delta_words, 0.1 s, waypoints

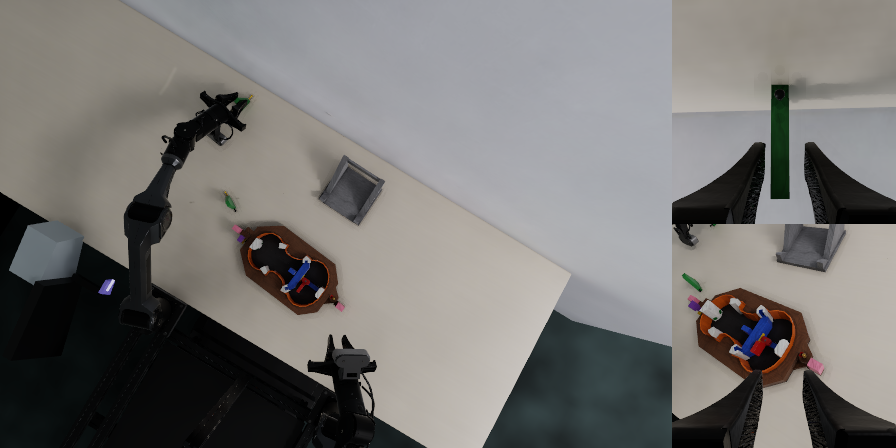R -2 1070 -200, -17 72 67, 95 29 -7, 29. L -305 1264 485, 55 50 67, -77 0 64, 30. Camera 1314, -1 100 8, 100 1 0

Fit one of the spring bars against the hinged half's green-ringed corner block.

R right 1 tipaway 0 close 1 L right 4 up 1 cw 1 close 1
